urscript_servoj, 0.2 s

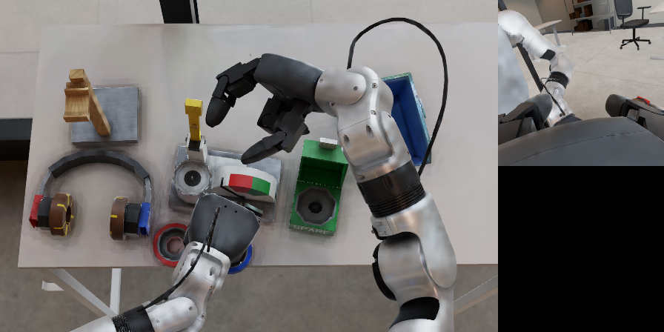R joints -76 -26 29 37 14 38 53, 347 14 276, -62 76 -20, 78 58 -21, 54, tips -27 54 130, -29 117 127, -56 47 56. L joints -35 24 -67 -1 56 42 -15, 277 20 41, 2 0 -100, 79 -62 1, 43, tips 13 52 126, 11 102 132, 44 34 51. Camera 39 1 1029, 34 -1 -94, -3 -100 0
servoj([-1.3339, -0.4579, 0.4981, 0.6413, 0.2406, 0.6676, 0.9288]) # right
rq_move(111) # right
set_thumb([-0.027, 0.054, 0.130]) # right
set_index([-0.029, 0.117, 0.127]) # right
set_middle([-0.056, 0.047, 0.056]) # right
servoj([-0.6055, 0.4119, -1.1682, -0.0210, 0.9731, 0.7406, -0.2660]) # left
rq_move(142) # left
set_thumb([0.013, 0.052, 0.126]) # left
set_index([0.011, 0.102, 0.132]) # left
set_middle([0.044, 0.034, 0.051]) # left

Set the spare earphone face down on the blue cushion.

rq_move(96) # right
servoj([-0.5910, 0.4103, -1.1689, 0.0050, 0.9536, 0.7201, -0.2353]) # left
rq_move(191) # left
